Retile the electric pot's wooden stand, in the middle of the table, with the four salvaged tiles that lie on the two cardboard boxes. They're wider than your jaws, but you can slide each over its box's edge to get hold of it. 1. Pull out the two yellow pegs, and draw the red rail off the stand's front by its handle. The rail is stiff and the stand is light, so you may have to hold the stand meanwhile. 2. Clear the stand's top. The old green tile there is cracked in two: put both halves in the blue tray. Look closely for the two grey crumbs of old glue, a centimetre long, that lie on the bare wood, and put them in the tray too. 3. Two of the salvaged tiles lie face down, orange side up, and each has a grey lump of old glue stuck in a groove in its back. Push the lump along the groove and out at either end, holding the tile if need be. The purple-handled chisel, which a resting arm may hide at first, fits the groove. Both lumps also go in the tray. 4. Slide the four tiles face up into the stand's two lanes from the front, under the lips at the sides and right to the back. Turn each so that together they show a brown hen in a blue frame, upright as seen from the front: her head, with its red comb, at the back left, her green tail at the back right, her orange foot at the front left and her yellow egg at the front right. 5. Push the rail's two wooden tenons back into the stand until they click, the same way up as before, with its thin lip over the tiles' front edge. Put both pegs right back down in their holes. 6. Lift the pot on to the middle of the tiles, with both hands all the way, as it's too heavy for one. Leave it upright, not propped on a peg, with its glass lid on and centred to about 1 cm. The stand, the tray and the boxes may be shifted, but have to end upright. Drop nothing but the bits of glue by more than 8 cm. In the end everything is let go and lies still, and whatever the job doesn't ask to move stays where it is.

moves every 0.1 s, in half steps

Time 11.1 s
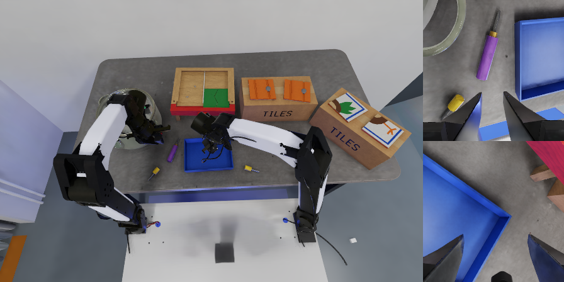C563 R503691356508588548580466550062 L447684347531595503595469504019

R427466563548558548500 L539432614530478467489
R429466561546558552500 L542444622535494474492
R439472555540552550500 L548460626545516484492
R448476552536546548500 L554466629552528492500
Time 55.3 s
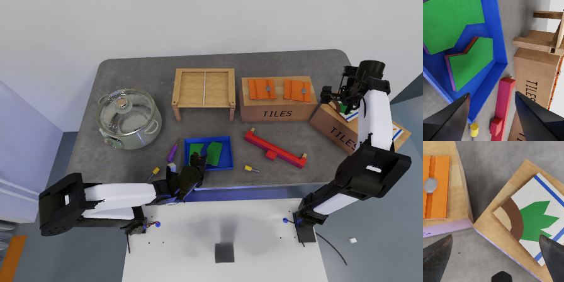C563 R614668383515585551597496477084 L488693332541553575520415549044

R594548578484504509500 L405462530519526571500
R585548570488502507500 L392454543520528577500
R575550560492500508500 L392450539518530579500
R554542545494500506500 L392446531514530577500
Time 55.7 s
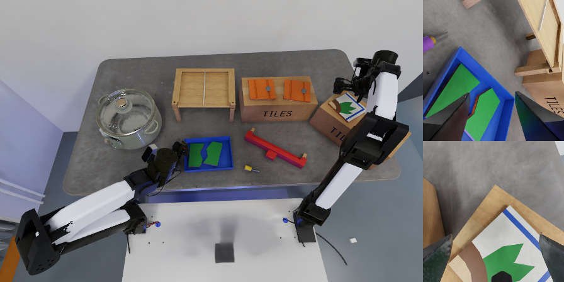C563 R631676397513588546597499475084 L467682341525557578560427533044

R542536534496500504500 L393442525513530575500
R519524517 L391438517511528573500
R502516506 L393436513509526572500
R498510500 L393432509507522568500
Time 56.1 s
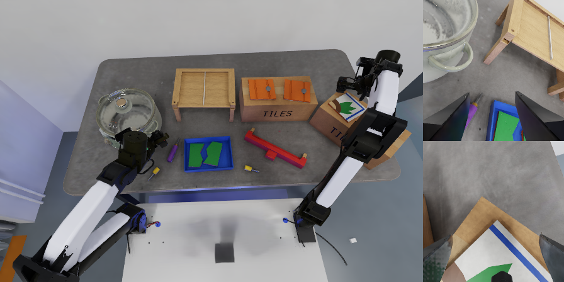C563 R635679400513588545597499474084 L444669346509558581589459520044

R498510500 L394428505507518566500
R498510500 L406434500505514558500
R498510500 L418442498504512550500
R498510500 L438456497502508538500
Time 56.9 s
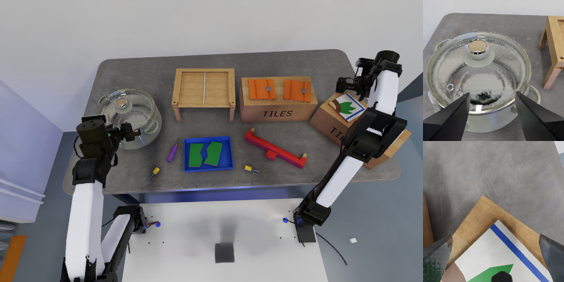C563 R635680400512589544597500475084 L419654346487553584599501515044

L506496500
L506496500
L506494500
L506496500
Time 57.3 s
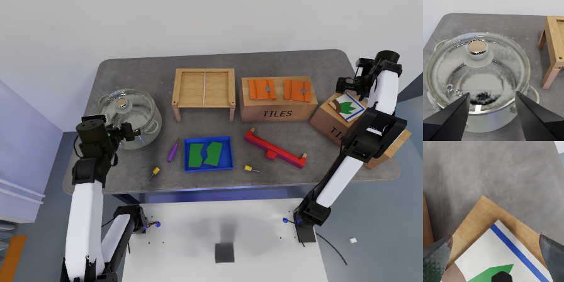C563 R635680400512589544597500475084 L420653346487553584599501514044

L504498500
hold
hold
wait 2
R504516500
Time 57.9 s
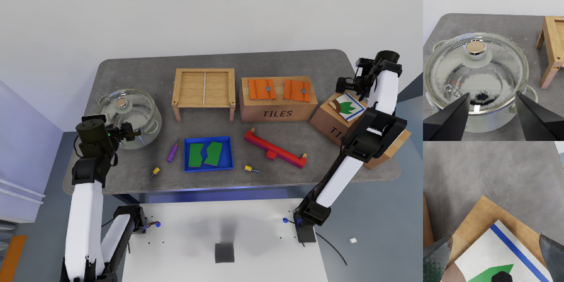C563 R635680400512589544597500475084 L420653346488553584599501514044

R510534500502502500500
R506534496
R504522492
R495502484
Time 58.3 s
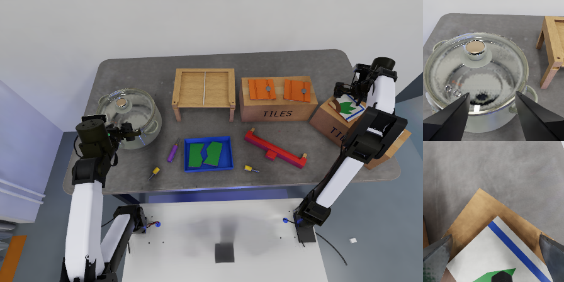C563 R635686399512588545597500475084 L420653346488553584599501514044

R487502473
R476502465
R470504465
R466504464
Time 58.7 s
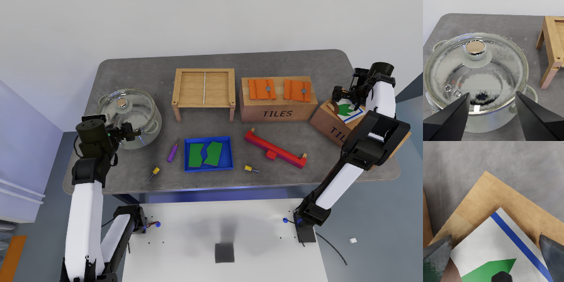C563 R632685394513588546597499474084 L420653346488553584599501514044

R464506464
R462506462494502504500
R462508462494502504500
R473508473496502504500
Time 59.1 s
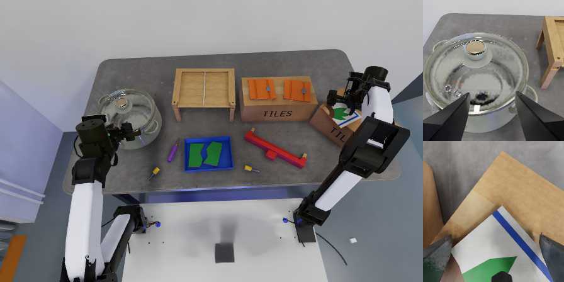C563 R626685389513588546597499474084 L420653346488553584599501514044

R487508483
R492510490496502504500
R492508490496502504500
R498508496492502506500
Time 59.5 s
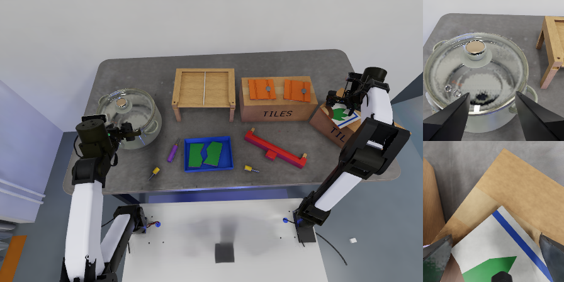C563 R626685388513588546597499474084 L420653346488553584599501514044

R504504504490500506500
R504480506494500504500
R502454504
R506438508504500498500
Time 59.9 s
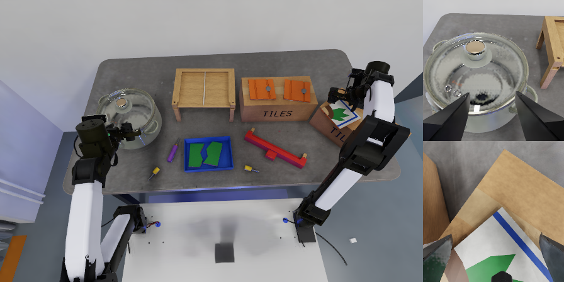C563 R625682388511590541597501474084 L420653346488553584599501514044

R509440512508500496500
R508464508504500496500
R506484508
R506494506
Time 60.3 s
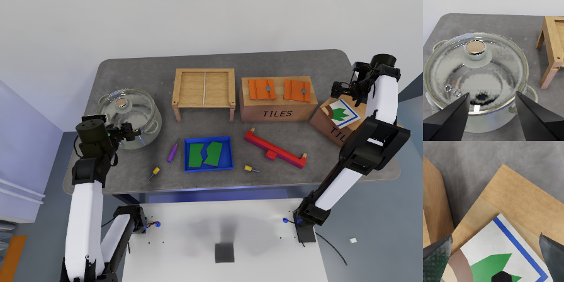C563 R625675389511590543597501474084 L420653346488553584599501514044

R506492506
R508490506504500496500
R508490506504500496500
R506492506
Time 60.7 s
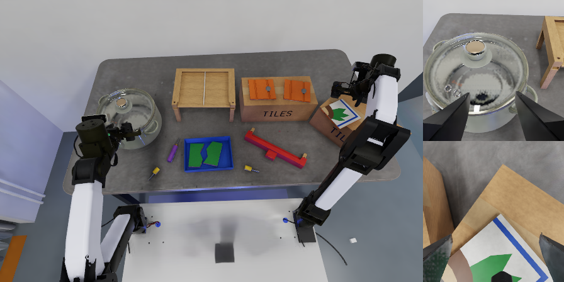C563 R626675390511590543597501474084 L420653346488553584599501514044

R504492506
R504496502
hold
hold
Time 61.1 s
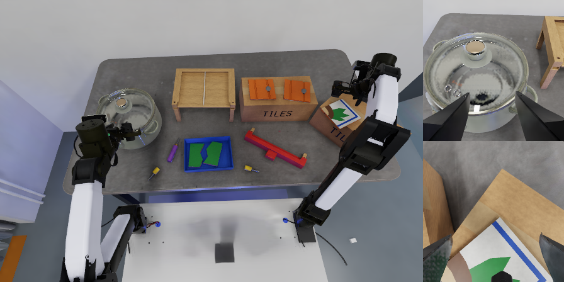C563 R626674390512589544597500474084 L420653346488553584599501514044

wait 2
R499480514515496475493
R499460530528494449493
R474442535541490432483
R453440526545488428487
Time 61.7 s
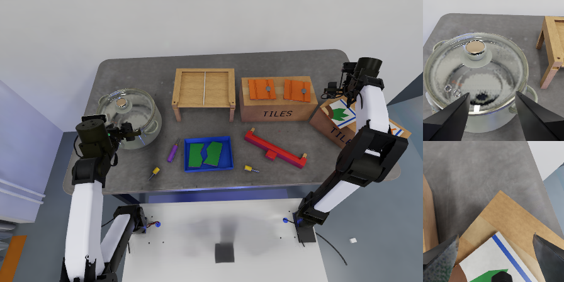C563 R622670393534573559594474478069 L420653346488553584599501514044

R440446509547490426480
R438448501549494426485
R437462479546498424477
R436472463540500424484
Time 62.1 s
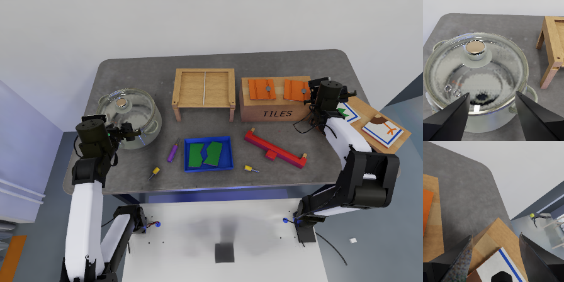C563 R609667391555534576575439473041 L420653346488553584599501514044

R449492444522504423485
R463506430510508422492
R485530427490512423500
R503546430475516427500
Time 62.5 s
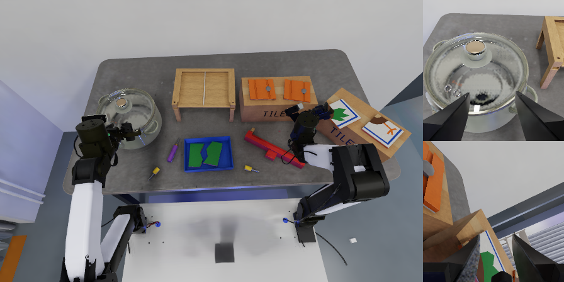C563 R602674379566505575536410474030 L420653346488553584599501514044

R521554443465518440500
R532558451460518452500
R534544464466516462500
R531532471473514469500
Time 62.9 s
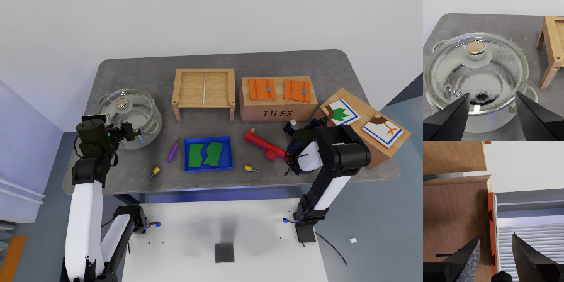C563 R607684371573502568508400495030 L420653346488553584599501514044

R519510485489506483500
R508500492496502494500
R500496496
hold
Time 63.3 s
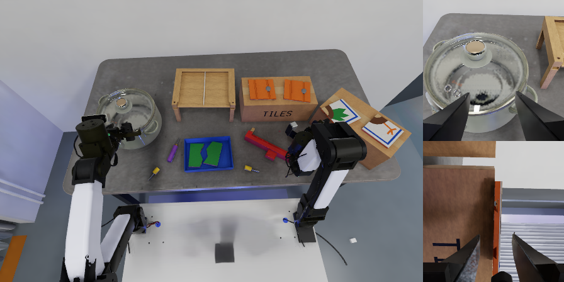C563 R609685369575500566500400500030 L420653346488553584599501514044

hold
hold
hold
hold
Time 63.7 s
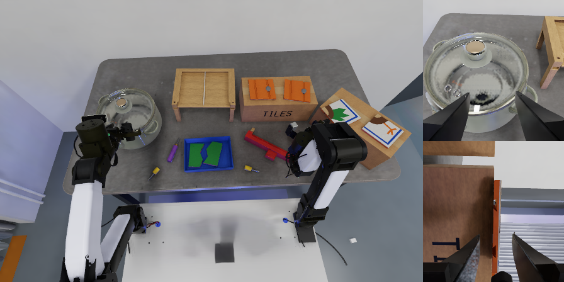C563 R609685369575500566500400500030 L420653346488553584599501514044

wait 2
R512500511
R519498519
R521498523
R513502517
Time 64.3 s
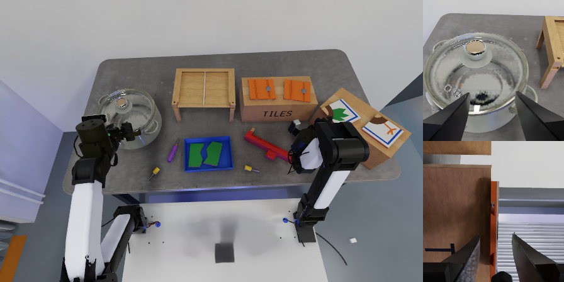C563 R613684371576500565500400499030 L420653346488553584599501514044

R511502513
R509502512
R511502515
R511504513
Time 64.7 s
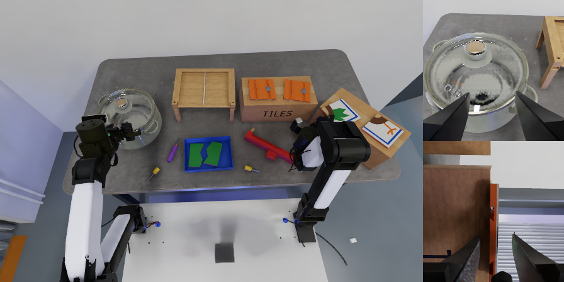C563 R615684373576500566500400499030 L420653346488553584599501514044

R511504513
R508504510
R504502508
R500502504
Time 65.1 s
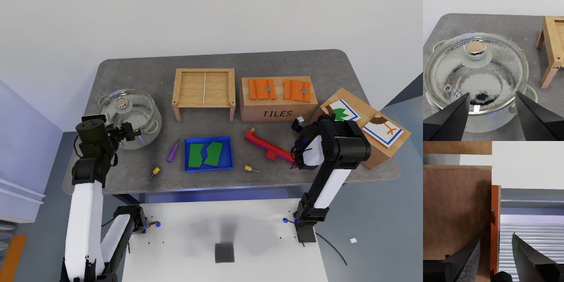C563 R616685375575500566501400500030 L420653346488553584599501514044

R500502502500500500470
R500502502502500500470
R500502502502500500485
R500500502500500500492
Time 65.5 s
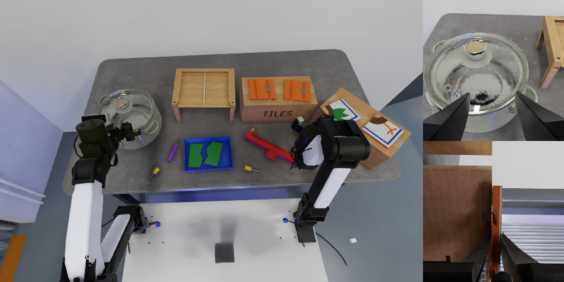C563 R616685375576500566501400499008 L420653346488553584599501514044

R500502502500500500492
R500502502500500500492
hold
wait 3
R496474494500502498492
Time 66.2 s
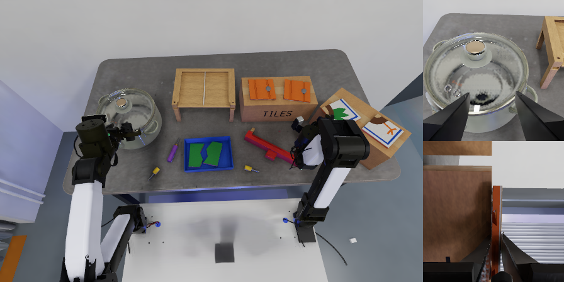C563 R616685375576500565501400499008 L420653346488553584599501514044

R495446488
R454438494508498496492
R414450502512492497492
R381468511510482498492
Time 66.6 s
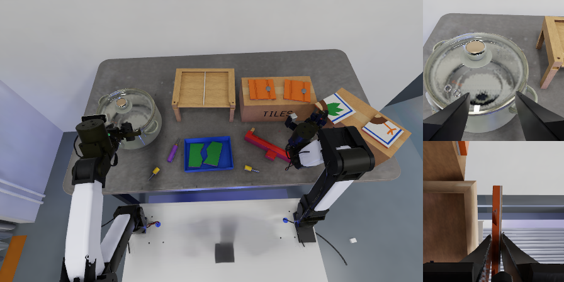C563 R607677375573498568499400497008 L420653346488553584599501514044

R375470510512478501492
R371480508510476502492
R370486506508474502492
R368490502506472502492
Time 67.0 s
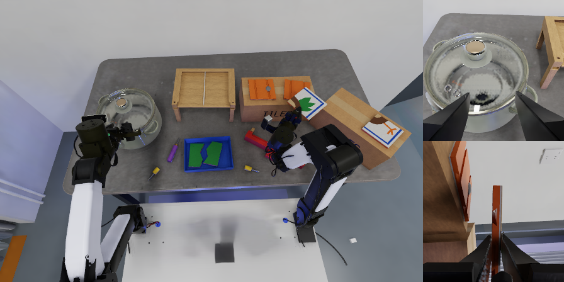C563 R577674378557494582502400492008 L420653346488553584599501514044

R368490498504470502492
R368492488502468500492
R369496482502466500492
R371496476504466500492
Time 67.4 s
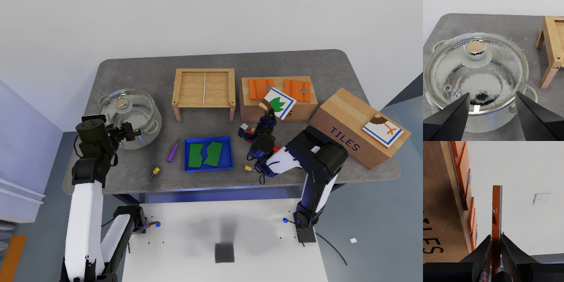C563 R550674376536494593503400493008 L420653346488553584599501514044

R371494470504464500492
R372494464504462500492
R372496460504460502492
R368508460500456502492
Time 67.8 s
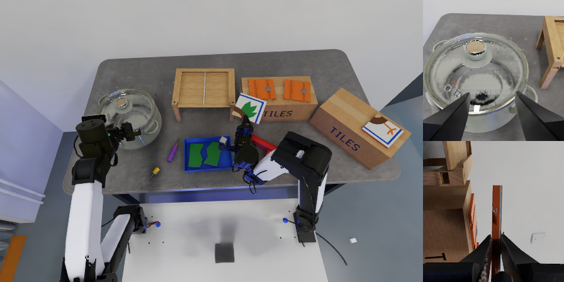C563 R528675370513493599505400493008 L420653346488553584599501514044

R366520460498452504492
R383530467494456504492
R403532473490464506492
R433524483492476506492
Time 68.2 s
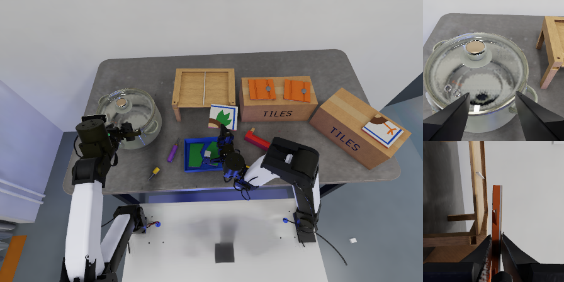C563 R505681363485498599507400499008 L420653346488553584599501514044

R449520488494482506492
R474508495498492504492
R490498498
R498492500
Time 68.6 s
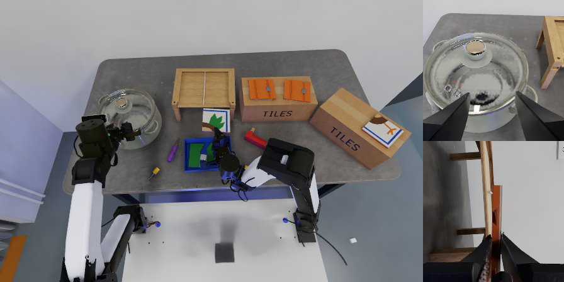C563 R499684362478501597508400503008 L420653346488553584599501514044

R500492500
R500492500
R500492500
R500492500
R500494500
R500494500
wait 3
R501500516500500504492
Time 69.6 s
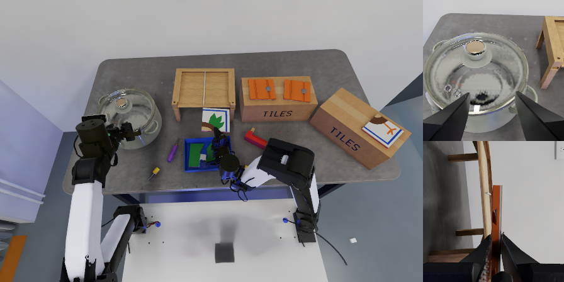C563 R498683362477500597509400502008 L420653346488553584599501514044

R503502532500498506492
R502504536500498506492
R501510530
R499512520498498504492
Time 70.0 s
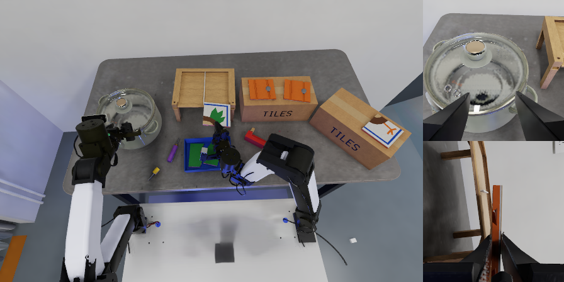C563 R499683368478498598514401502008 L420653346488553584599501514044

R499516518
R503516516
R505512516
R507508518500500496492
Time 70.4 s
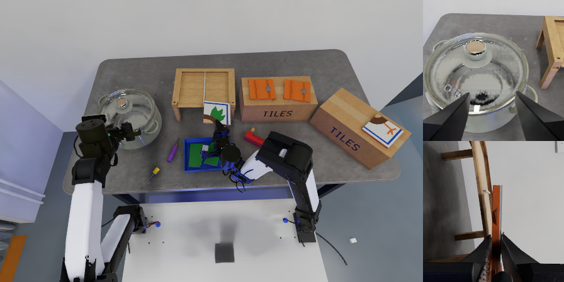C563 R500684371477499597515401502008 L420653346488553584599501514044

R507508518
R505510520501500488492
R503512522501500484492
R503516524501500480492
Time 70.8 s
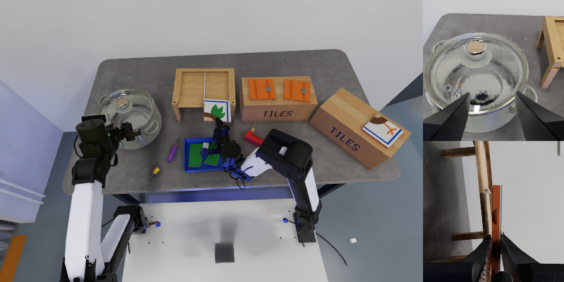C563 R500685374476499597510400502008 L420653346488553584599501514044

R501514524501500480492
R499512528501500484492
R496510534501500488492
R496508536500500494492
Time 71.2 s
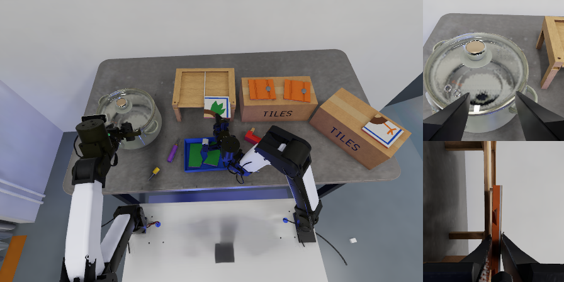C563 R500686379477500597503400501008 L420653346488553584599501514044

R499506532
R499506528
R499506518
R499506514
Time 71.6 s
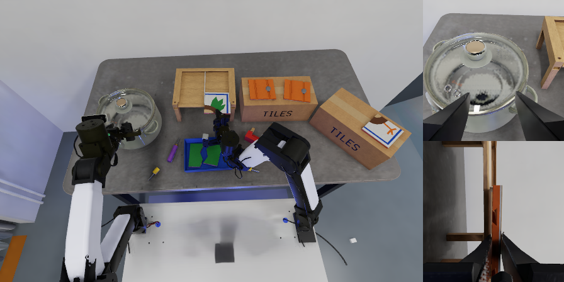C563 R500686385477500597503400501008 L420653346488553584599501514044

R499506516
R499506518502498496492
R497506516
R499504516
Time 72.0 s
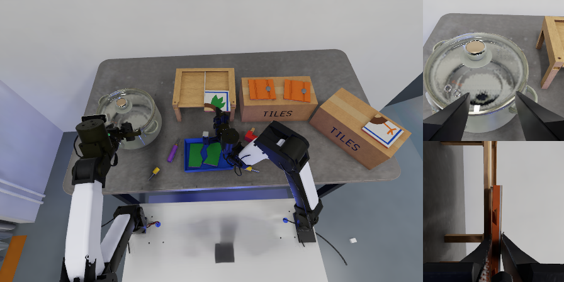C563 R500686388477500597502400500008 L420653346488553584599501514044

R499504512
R500504508
R500504504
R498504502
R498504502
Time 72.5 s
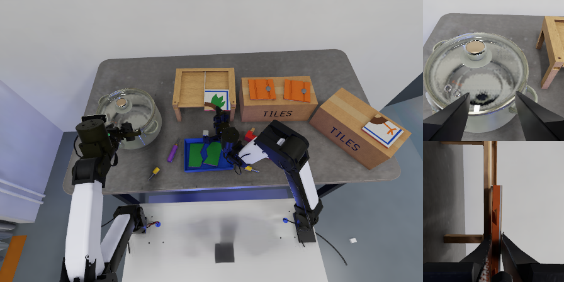C563 R500686389477500597502400500008 L420653346488553584599501514044

R500504502
R500504502
hold
hold
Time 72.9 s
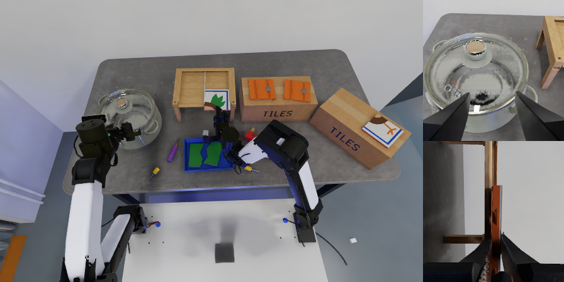C563 R500686389477500597501400500008 L420653346488553584599501514044

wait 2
R500502500500500500514
R500502500500500500514
R500502500500500500511
R500506500
